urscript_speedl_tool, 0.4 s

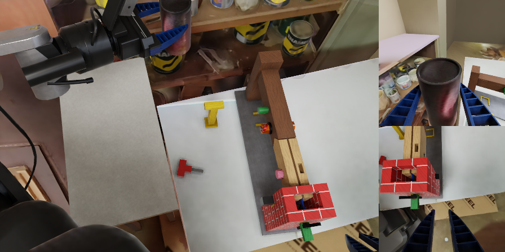R 304 594 36, -16 86 48, 99 12 11, 23. L -33 500 468, 85 15 50, 51 0 -86, 64. Camera 775, 0 91 41, 100 0 0

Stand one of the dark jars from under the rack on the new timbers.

speedl(in_tool([0.000, 0.000, 0.000, 0.00, 0.00, 0.00]), a=5) # right
rq_move(195) # right
speedl(in_tool([0.004, 0.250, 0.085, -0.48, -0.01, 0.06]), a=5) # left
rq_move(198) # left
